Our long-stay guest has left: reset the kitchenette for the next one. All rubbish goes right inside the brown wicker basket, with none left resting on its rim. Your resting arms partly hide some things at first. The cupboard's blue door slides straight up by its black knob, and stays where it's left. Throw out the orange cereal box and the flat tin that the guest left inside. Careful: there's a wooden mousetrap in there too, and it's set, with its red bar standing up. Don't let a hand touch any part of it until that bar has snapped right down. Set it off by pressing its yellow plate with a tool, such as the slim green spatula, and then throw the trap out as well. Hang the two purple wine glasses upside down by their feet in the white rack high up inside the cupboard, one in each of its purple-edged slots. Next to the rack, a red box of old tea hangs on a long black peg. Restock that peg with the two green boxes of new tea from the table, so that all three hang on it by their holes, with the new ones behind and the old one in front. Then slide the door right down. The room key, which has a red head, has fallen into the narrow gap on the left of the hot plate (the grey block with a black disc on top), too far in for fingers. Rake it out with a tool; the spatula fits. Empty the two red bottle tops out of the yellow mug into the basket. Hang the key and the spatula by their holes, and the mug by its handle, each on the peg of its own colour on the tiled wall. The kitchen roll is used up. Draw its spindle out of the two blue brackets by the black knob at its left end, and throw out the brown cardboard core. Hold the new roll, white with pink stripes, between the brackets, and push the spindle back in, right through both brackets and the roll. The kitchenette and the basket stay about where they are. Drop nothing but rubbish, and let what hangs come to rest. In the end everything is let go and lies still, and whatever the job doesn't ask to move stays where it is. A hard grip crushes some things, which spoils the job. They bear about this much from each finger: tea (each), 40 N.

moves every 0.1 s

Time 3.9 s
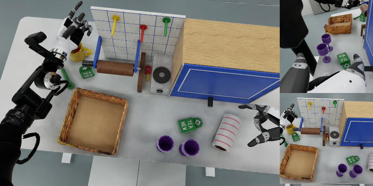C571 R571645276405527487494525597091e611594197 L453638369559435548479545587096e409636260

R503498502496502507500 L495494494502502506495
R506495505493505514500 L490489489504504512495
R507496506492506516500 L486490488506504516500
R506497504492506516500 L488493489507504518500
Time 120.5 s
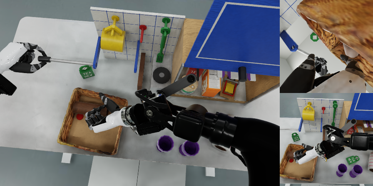C571 R464667299445537575459567437051e560605260 L421656333578560519511458590015e375610238

hold
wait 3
R500489492
R500479484
R516472487502506504500
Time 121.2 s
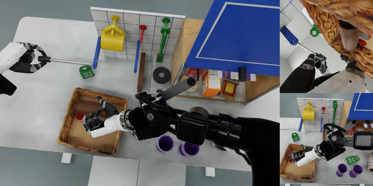C571 R464661294446537575458566438051e563604259 L421656333578560519511458590015e375610238

R532472493502513507500
R540479497500514508500e548513481
R538484498500512508500e544519478
R538493497498512507500
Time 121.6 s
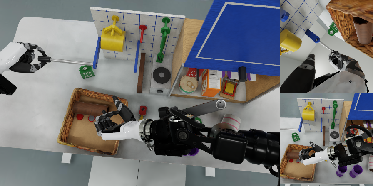C571 R477651292455529584441561447051e580606252 L421656333578560519511458590015e375610238

R537491498498511508506
R538491500498511508506
R538491500498512507500e532512470
R538492500498512507505e530513467
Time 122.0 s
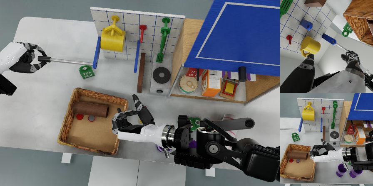C571 R491646292465526590427552456055e592608242 L421656333578560519511458590015e375610238

R540500497496512507505
R540497498497512507500
R526499499498507504500
R526500500498507504507
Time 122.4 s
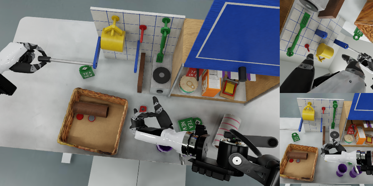C571 R503644291474526593417544465058e601609230 L421656333578560519511458590014e375610238

R532496499498510506507e517504468
R539498498497512506500e518502462
R527506496496508503500
R527504498497508503505
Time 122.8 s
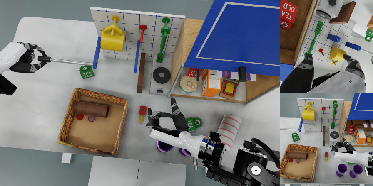C571 R514643290484527595410536474062e607609219 L421656333578560519511458590014e375610238

R532499498498510505505
R540502497497512505500
R527503498497508503500
R527504498497508502506e505495477
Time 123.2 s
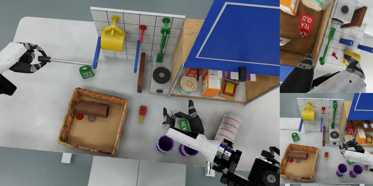C571 R526642290494528596406529485064e610604209 L421656333578560519511458590014e375610238

R533501497498511504506e505491472
R538510492495513504500
R525506496497508501500
R525506495497508501507
